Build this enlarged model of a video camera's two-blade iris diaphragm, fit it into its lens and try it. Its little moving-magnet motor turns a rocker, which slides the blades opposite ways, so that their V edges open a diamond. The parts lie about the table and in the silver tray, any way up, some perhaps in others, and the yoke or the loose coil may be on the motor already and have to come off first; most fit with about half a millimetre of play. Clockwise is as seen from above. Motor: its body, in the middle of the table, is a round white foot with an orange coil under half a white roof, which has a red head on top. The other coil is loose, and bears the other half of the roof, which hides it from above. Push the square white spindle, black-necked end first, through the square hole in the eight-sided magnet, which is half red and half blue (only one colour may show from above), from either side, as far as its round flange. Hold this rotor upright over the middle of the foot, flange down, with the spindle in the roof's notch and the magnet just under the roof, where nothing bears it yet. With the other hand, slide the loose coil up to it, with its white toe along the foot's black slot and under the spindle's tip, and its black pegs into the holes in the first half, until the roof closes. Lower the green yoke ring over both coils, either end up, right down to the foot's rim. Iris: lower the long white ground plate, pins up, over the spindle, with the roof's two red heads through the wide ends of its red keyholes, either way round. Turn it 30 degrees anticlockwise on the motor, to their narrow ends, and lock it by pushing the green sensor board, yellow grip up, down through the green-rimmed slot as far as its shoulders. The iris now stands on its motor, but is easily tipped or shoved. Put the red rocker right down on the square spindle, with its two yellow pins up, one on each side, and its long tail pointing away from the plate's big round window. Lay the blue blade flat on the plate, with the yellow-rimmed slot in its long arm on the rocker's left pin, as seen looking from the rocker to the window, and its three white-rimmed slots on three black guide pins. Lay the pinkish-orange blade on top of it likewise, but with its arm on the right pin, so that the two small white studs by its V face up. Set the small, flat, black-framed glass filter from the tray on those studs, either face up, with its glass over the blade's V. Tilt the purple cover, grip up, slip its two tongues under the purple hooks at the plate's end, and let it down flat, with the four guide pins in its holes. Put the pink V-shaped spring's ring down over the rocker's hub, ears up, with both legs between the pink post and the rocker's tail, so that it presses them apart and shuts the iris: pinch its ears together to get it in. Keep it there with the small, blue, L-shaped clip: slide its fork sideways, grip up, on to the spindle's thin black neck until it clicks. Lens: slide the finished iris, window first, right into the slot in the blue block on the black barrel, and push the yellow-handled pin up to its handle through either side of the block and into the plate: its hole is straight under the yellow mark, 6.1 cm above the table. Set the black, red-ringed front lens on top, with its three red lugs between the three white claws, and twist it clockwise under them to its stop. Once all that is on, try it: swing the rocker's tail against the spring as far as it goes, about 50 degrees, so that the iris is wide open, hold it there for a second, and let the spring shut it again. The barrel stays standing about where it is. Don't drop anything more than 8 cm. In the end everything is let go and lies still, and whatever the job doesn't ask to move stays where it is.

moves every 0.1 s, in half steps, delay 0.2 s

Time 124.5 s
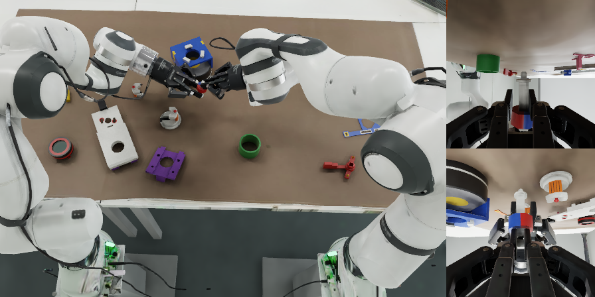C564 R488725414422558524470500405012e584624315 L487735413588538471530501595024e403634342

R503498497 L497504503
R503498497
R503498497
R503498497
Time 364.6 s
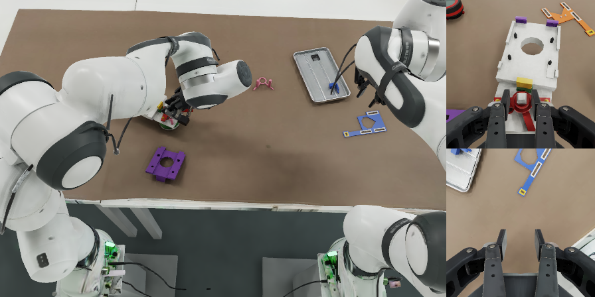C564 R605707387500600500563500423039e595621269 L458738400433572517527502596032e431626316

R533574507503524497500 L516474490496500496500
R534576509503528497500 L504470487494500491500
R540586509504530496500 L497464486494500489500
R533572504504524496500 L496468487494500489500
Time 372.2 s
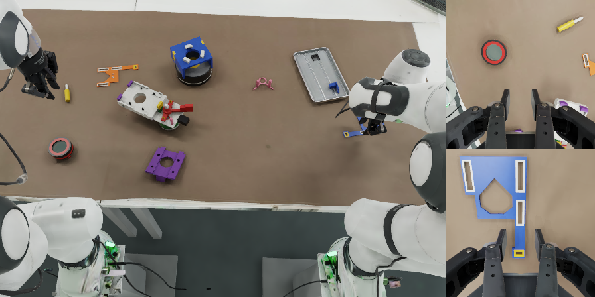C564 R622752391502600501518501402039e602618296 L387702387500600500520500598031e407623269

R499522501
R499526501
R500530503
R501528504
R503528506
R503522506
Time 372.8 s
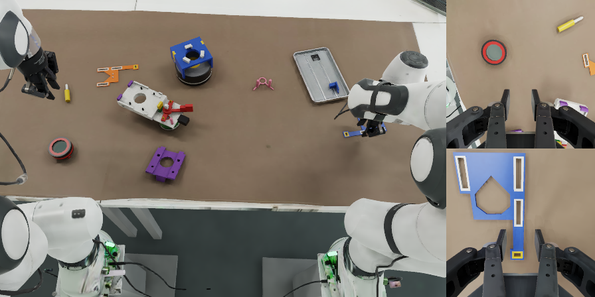C564 R622754391501600500518499402039e603618298 L387702387500600500520500598031e407623269

R504520504
R504522504
R504522504
R503518503
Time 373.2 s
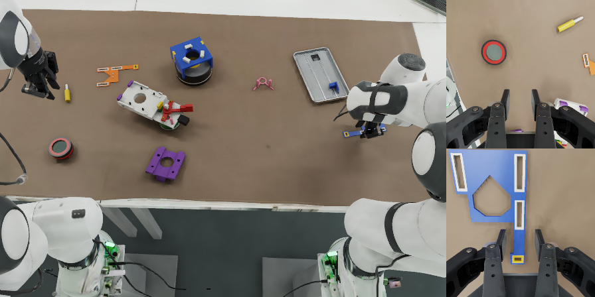C564 R622757391501600499519499402039e604618301 L387702387500600500520500598031e407623269

R504514501
R504508501
R504506501
R506504503
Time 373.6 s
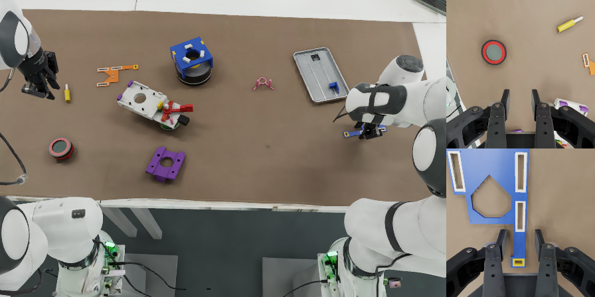C564 R621759391501600499519499402039e605618302 L387702387500600500520500598031e407623269

R506504503
R504506499
R504506496
R503506494
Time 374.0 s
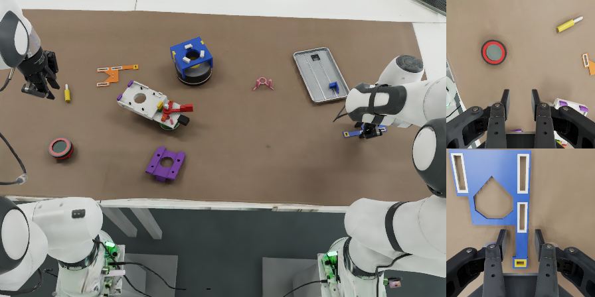C564 R622759392501600500518500402039e605618303 L387702387500600500520500598031e407623269

R501502496
hold
hold
R500498500500500500460
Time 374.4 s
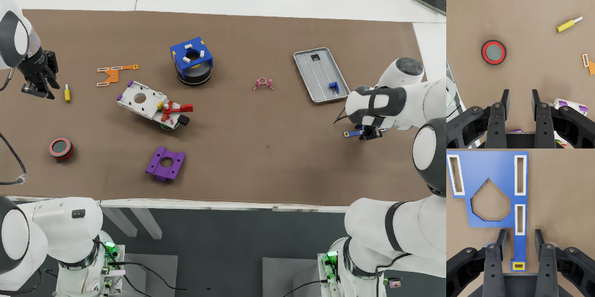C564 R622760391502600501518501402039e605618303 L387701387500600500520500598031e407623269

R500498500500500500460
R500498500500500500461
R499494499499500501478
R499494499499500501484
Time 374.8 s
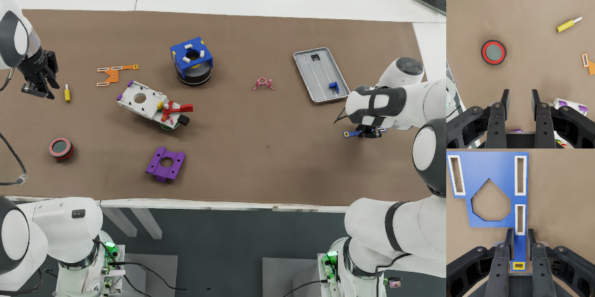C564 R622759391502600501518501402018e605618303 L387701387499600500520500598031e407623269

R499494499499500501484
R499494499499500501484
R499494499
R499494499
R499494499
R499494499
R499494499
R499496499
R500496500
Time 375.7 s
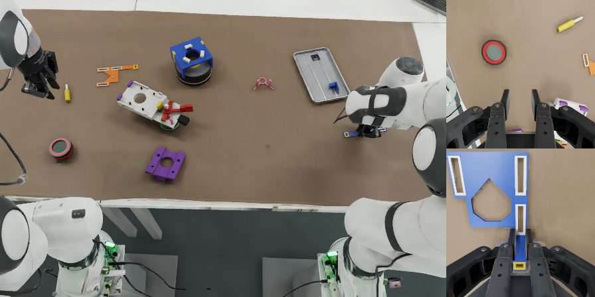C564 R622759391502600501518500402015e605618303 L387701386500600500520500598031e407623269

hold
hold
hold
hold
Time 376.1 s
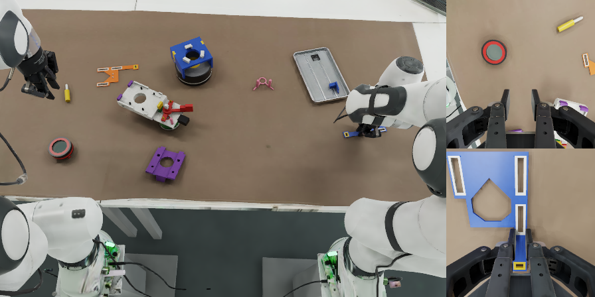C564 R622759391501600500518500402015e605618303 L387701386500600500520500598031e407623269

R500480500 L500500500499500499516
R500462500 L499500501500500500516
R484440501501494510490 L499500501501500499516
R469424503501488518490
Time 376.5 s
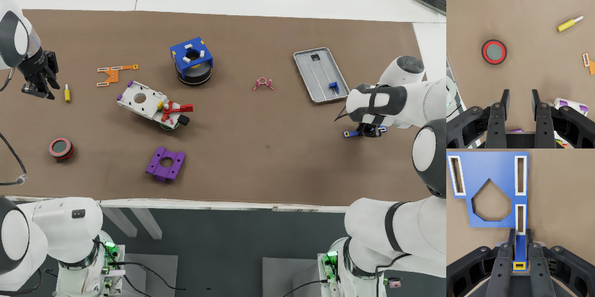C564 R622758391501600500517500402015e604618301 L387701386500600500520500598038e407623269

R446424506503484525490
R429432508503480531490
R431450507501482527490
R426462508503482528490
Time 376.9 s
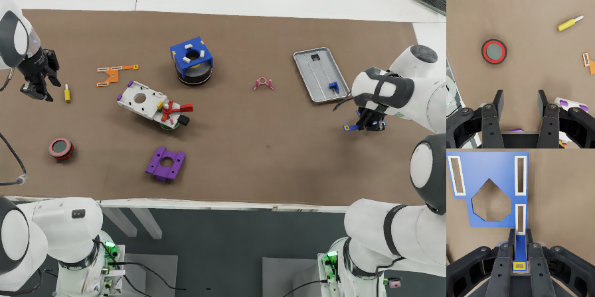C564 R617748392491600500522502402015e601618295 L387701386500600500520500598048e407623268

R422470510503482531490
R431476510503484528490
R426478511503484528490
R422478513504484530490
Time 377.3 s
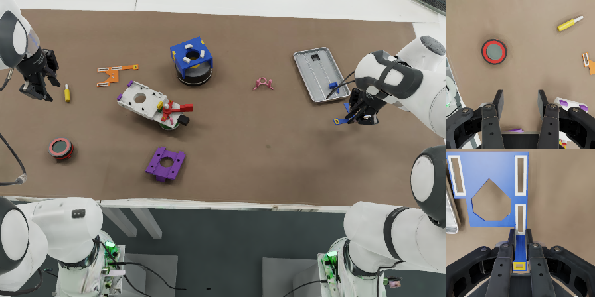C564 R605740393475597500530508405015e601617291 L387701386500600500520500598048e407623268

R428482510503484528490
R426484511503484528490 L521506510499508490500
R422486513504484530490 L541510516496514482500
R429490514504486527490 L547512519496516479500
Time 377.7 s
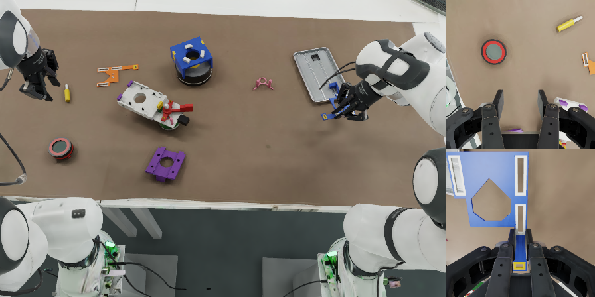C564 R592735394460592499536515408015e602617290 L387701387501600500521500598048e407623268

R426494517504486530490 L554516526494518475500
R422496518506486531490 L559520531492520472500
R431502518503488528490 L554518534492520475500
R428506521504488530490 L555518538492520472500
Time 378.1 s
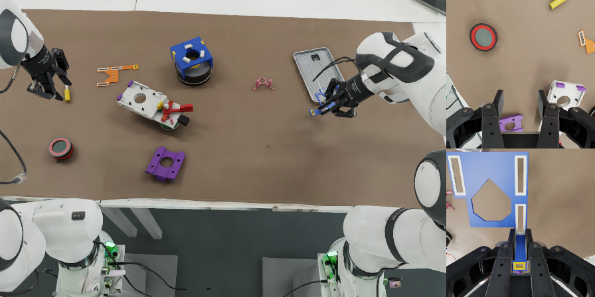C564 R580730394446584499540525412015e602617291 L395702388513599501529496596048e405622270

R422506521504488530490 L559518540493522470500
R431510521503488528490 L554516537493520473500
R428510521504488530490 L555518536494520472500
R424510522506488531490 L559518537494522469500
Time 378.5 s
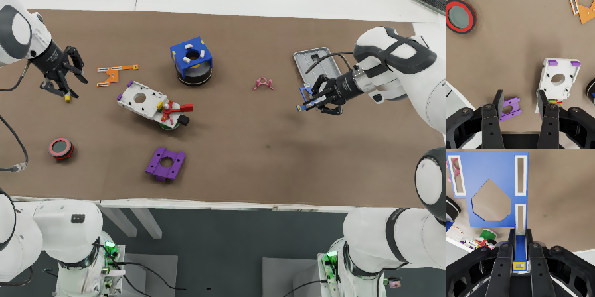C564 R567726396433574499541536416015e603617293 L405704392528596498538491592048e402621275

R431514521506490528490 L554516534494520472500
R428514521506490528490 L555518536494520472500
R422514521506490528490 L559518537496520470500
R428516521504490527490 L556518534496518473500
